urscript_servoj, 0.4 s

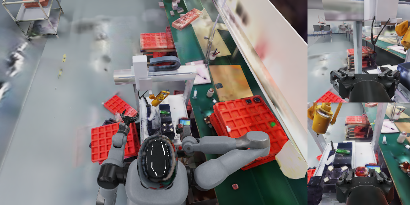R joints 20 31 -92 140 103 7 70, 416 -161 198, 74 7 -67, 9 -100 0, 42. L joints 85 -78 -34 -117 -11 25 5, 541 215 180, 95 -16 -26, -16 -99 0, 102. Camera -153 1 1407, 53 3 -85, 4 -100 -1
servoj([0.3551, 0.5463, -1.5972, 2.4412, 1.8023, 0.1211, 1.2146]) # right
rq_move(150) # right
servoj([1.4873, -1.3558, -0.5937, -2.0335, -0.1921, 0.4431, 0.0914]) # left
rq_move(0) # left

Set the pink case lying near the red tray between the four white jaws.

servoj([0.2469, 0.8476, -1.4613, 2.3883, 1.8521, 0.1872, 1.4144]) # right
rq_move(197) # right
